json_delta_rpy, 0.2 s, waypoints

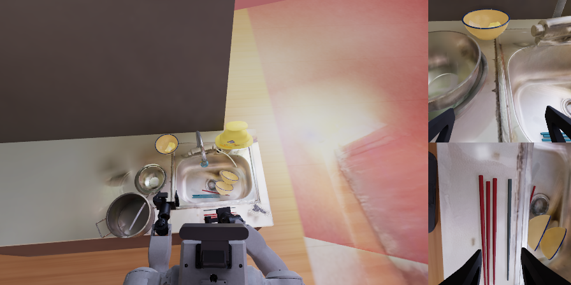R 322 -34 247, 33 29 -90, 92 10 37, 39. L 441 253 253, 93 2 -37, 2 -100 1, 89. Camera 60 8 1496, 49 -1 -87, 1 -100 1

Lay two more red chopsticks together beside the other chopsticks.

{"right": {"position": {"x": -2.7, "y": 3.5, "z": 0.1}, "rotation": {"roll": 0.5, "pitch": 0.1, "yaw": 0.3}, "grip": 0.44}, "left": {"position": {"x": 0.0, "y": 0.0, "z": -0.2}, "rotation": {"roll": 0.1, "pitch": 0.0, "yaw": 0.0}}}
